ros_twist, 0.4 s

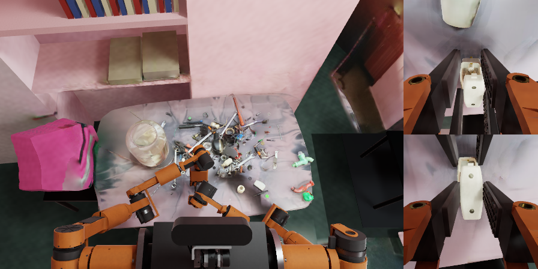R 305 28 35, 29 -3 -96, -7 -100 1, 25. L 354 29 19, -25 0 -97, -1 -100 0, 23. Camera -29 22 1453, 43 0 -90, 0 -100 0

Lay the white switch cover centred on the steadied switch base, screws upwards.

right_twist: {linear: {x: 0.006, y: -0.004, z: -0.003}, angular: {x: -0.01, y: 0.05, z: 0.00}}
right_gripper: {position: 0.019}
left_twist: {linear: {x: 0.000, y: 0.000, z: 0.000}, angular: {x: 0.00, y: 0.00, z: 0.00}}
left_gripper: {position: 0.020}
